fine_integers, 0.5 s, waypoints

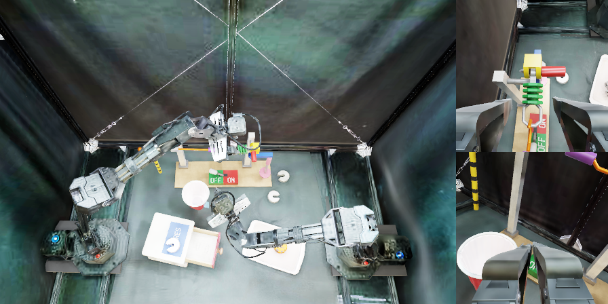R 164 38 190, 85 45 -27, 51 -84 21, 0. L 273 -22 331, 15 -64 -76, -99 -11 -11, 45. Camera -210 14 1242, 45 -1 -89, 1 -100 2
16398,3778,18953,-22407,-8166,-17861,0,27335,-2243,33090,19232,-17929,8140,4530

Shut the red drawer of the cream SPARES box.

11883,2600,15908,-23172,-10946,-14854,0,21157,-5306,35632,20594,-15101,9792,4624
